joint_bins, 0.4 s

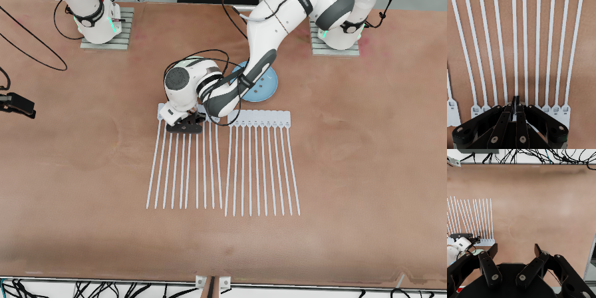R joints 5 8 0 -89 0 93 6, 579 -482 409, -9 0 -100, -3 -100 1, 89. L joints -46 62 -14 -63 12 122 -60, 423 -105 12, -3 0 -100, -2 -100 0, 6. Camera 860 20 1022, -31 1 -95, -2 100 1

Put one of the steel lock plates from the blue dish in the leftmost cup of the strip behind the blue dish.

128 128 128 128 128 128 128 255 129 126 127 129 129 124 128 47
